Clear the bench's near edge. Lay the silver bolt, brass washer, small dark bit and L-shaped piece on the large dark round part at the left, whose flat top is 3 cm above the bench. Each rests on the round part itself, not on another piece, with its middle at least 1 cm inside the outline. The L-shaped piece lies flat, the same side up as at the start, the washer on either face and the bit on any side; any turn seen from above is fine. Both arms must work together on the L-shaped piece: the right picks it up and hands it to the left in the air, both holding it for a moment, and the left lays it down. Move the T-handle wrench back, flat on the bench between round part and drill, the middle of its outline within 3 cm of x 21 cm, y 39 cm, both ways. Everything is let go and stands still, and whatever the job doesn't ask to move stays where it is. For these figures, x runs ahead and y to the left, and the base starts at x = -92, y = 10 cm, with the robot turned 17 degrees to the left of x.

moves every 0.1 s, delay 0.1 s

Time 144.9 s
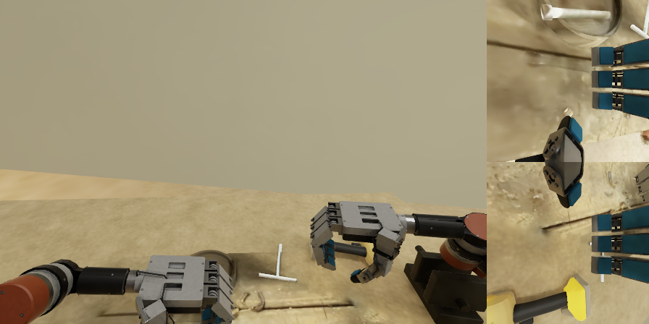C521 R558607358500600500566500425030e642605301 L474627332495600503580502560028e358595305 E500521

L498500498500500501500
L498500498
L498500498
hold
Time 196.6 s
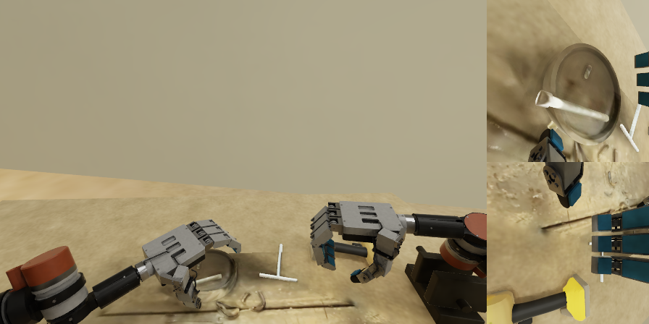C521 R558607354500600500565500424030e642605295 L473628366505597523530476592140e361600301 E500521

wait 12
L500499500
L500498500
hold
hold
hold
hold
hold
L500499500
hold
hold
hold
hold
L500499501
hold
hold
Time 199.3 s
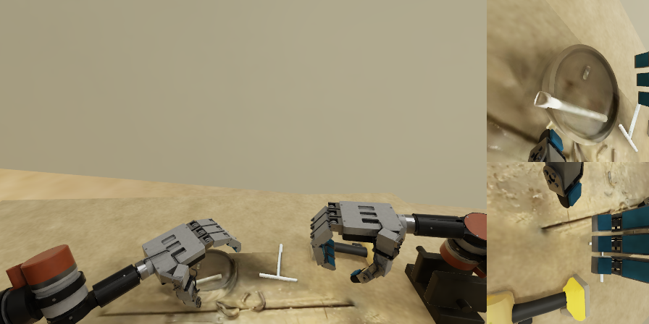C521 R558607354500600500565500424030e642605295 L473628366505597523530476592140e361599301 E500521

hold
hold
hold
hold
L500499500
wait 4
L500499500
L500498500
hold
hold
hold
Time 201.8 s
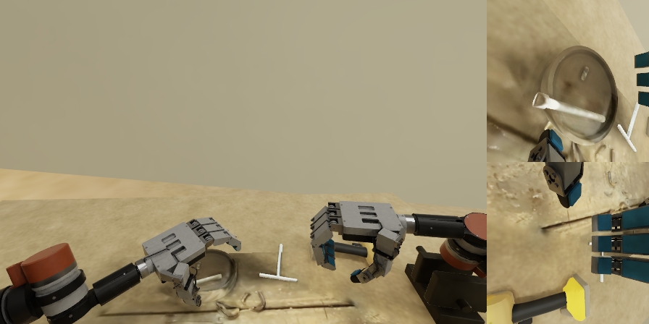C521 R558607354500600500565500424030e642605295 L473627366505597523530476592141e361598301 E500521

hold
hold
L500500501
L500499501
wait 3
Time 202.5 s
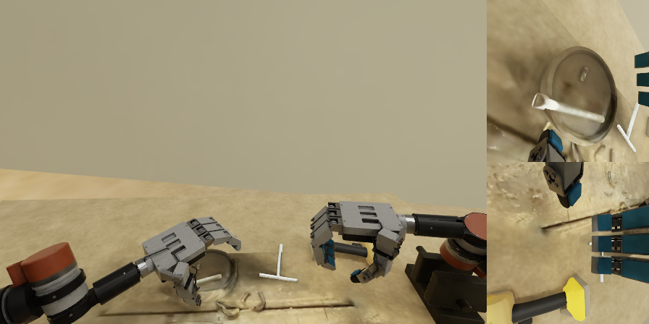C521 R558607354500600500565500424030e642605295 L473627367505597523530476592141e361598301 E500521

hold
hold
L501500501
hold
hold
hold
hold
L500499500
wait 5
L500499501
hold
hold
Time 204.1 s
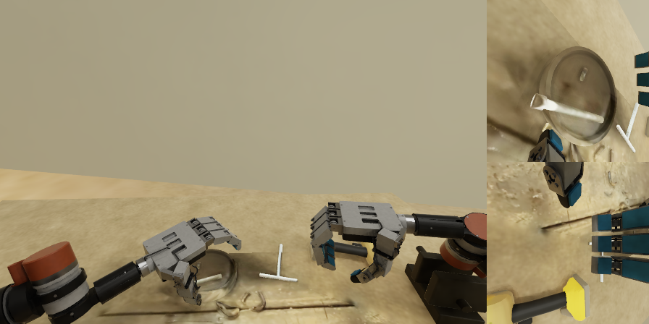C521 R558607354500600500565500424030e642605295 L474627367505597523530476592141e361598301 E500521

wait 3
L500498500502500500500
L500498499504500499500
L500499499504500499500
L499498499504500499500
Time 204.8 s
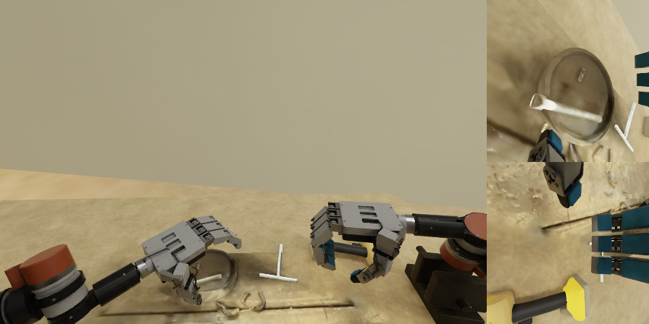C521 R558607354500600500565500424030e642605295 L474626367506596527530473591141e361600300 E500521

hold
hold
hold
hold
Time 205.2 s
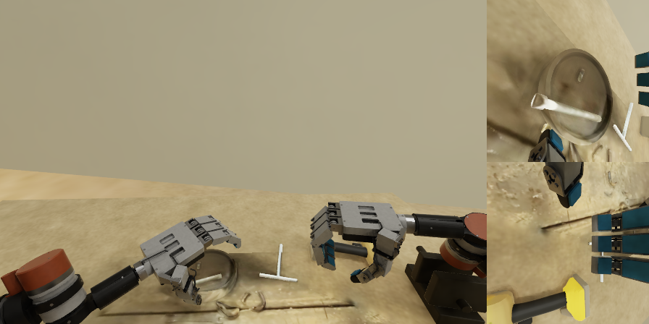C521 R558607354500600500565500424030e642605295 L474626367507595529530470591141e361603299 E500521

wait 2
L500499500501500500500
L500499499503500500500
L500499499504500499500
L500498499504500499500
hold
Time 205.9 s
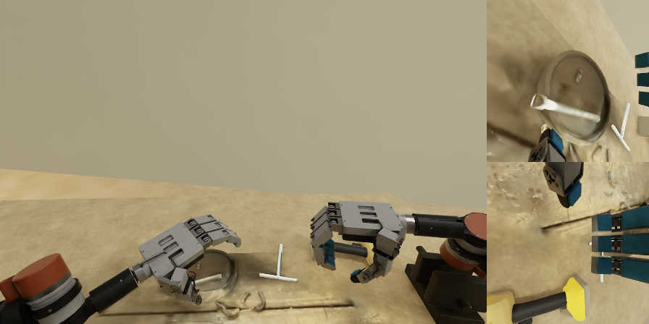C521 R558607354500600500565500424030e642605295 L473625367507594534530466589141e361606297 E500521

hold
hold
hold
L503499499500498500500
L505498499500496500500
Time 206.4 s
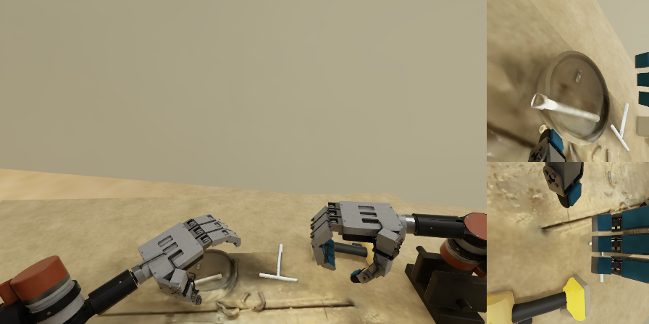C521 R558607354500600500565500424030e642605295 L474625366507594535529465589141e362607297 E500521

L507499498500496500500
L507501499500496499500
L504504499
L502506499
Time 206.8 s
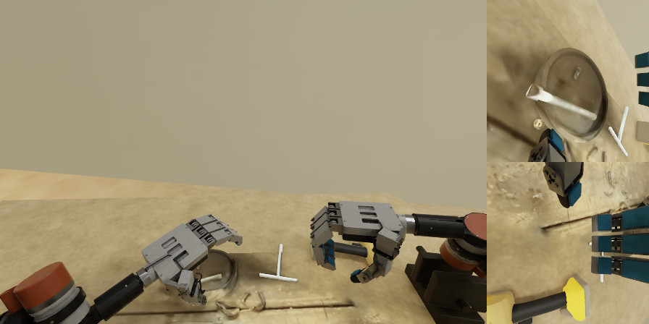C521 R558607354500600500565500424030e642605295 L476625366505593535524465590141e365610296 E500521

L500505500
L500504500
L498503501
L496501501
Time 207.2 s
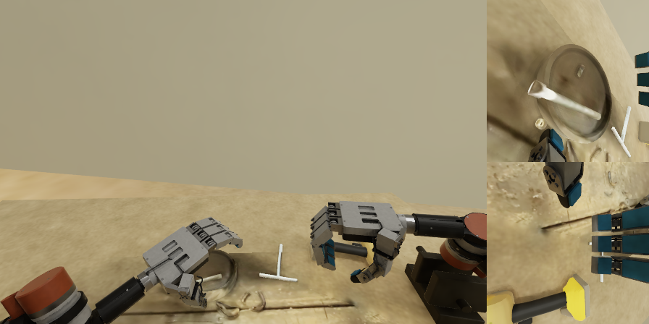C521 R558607354500600500565500424030e642605295 L476627366506593535524465590141e366613295 E500521

L494500501500499501500
L494499501500498500500
L495499501
L496500500
